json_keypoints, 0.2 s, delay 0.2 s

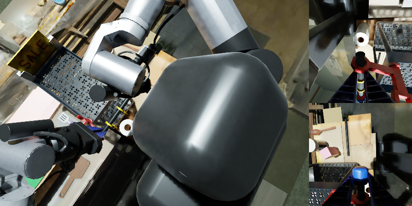R 262 -119 314, 2 -32 -95, -100 7 -4, 32. L 277 102 309, -19 -30 -94, 98 -6 -18, 14. Camera 113 25 950, 10 -16 -98, -86 -51 0
{"right": {"points": [259.3, -81.2, 427.4, 287.5, -121.3, 314.8, 235.6, -117.5, 312.5]}, "left": {"points": [299.9, 138.3, 420.9, 294.2, 101.3, 305.6, 260.6, 103.5, 311.6]}}

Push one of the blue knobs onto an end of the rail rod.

{"right": {"points": [260.1, -74.6, 428.1, 272.4, -113.6, 314.8, 252.4, -112.2, 313.9]}, "left": {"points": [299.9, 138.4, 420.9, 287.4, 101.8, 306.8, 267.7, 103.0, 310.4]}}
